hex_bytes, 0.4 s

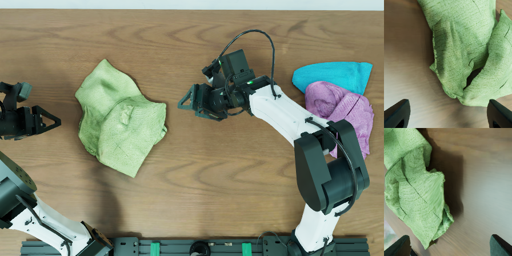R 8 818 345, -73 68 6, 68 73 -3, 65. L -357 794 289, 57 77 28, 81 -59 -3, 65. Camera 908, 1 94 33, 100 -2 0

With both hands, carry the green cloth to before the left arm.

8027FB8028008008004888048047FD8018097FA47C
